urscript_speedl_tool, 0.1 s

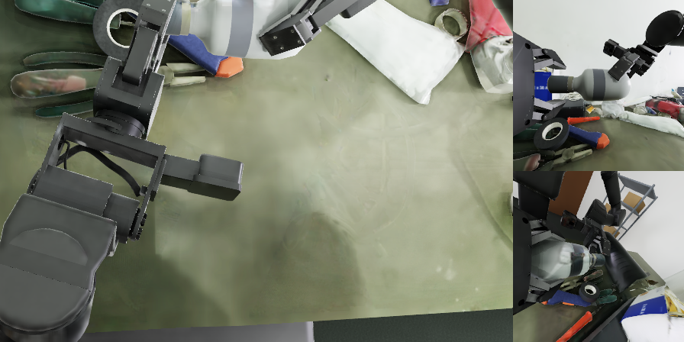R 144 557 280, -74 50 -45, -3 63 77, 72. L 36 555 276, 27 7 96, 0 100 -8, 64. Camera 721, 24 95 21, 97 -24 0

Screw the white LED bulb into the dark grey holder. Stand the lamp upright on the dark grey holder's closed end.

speedl(in_tool([0.000, 0.000, 0.000, 0.00, 0.00, 0.00]), a=5) # right
rq_move(181) # right
speedl(in_tool([-0.006, -0.001, -0.177, 0.00, 0.00, 0.00]), a=5) # left
rq_move(102) # left
